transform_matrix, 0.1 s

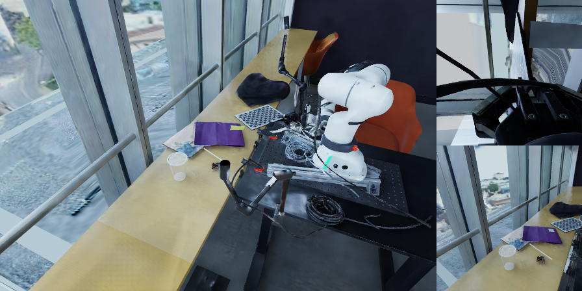R 326 -526 0, 99 9 -7, -7 0 -100, 21. Camera 87 993 935, 33 -71 -62, -91 -42 0
matrix: 0.092 -0.069 0.993 0.326 -0.996 -0.004 0.092 -0.526 -0.002 -0.998 -0.069 0.000; gripper: 0.021

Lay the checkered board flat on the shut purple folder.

matrix: 0.101 -0.065 0.993 0.325 -0.995 -0.005 0.101 -0.525 -0.002 -0.998 -0.065 0.004; gripper: 0.000
